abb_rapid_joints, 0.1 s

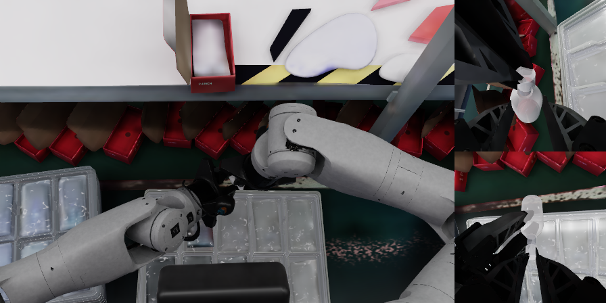R joints -20 -42 7 -115 161 18 -74, 356 -60 198, 8 24 -97, -10 -96 -25, 13. L joints 67 -47 -25 -115 15 29 -14, 391 -49 152, 58 -62 -54, -71 -6 -70, 33. Camera 1 13 1117, 42 -4 -90, -2 -100 4
T_ROB_R: MoveAbsJ [-19.8,-41.5,7.4,-115.4,160.9,18.0,-73.7], vmax, fine, tool0;
T_ROB_R: g_MoveTo 12.9;
T_ROB_L: MoveAbsJ [66.8,-47.0,-24.9,-115.3,15.4,28.7,-14.0], vmax, fine, tool0;
T_ROB_L: g_MoveTo 33.3;

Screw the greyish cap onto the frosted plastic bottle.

T_ROB_R: MoveAbsJ [-18.9,-41.7,6.2,-114.5,161.4,18.4,-72.6], vmax, fine, tool0;
T_ROB_R: g_MoveTo 0.0;
T_ROB_L: g_MoveTo 0.0;
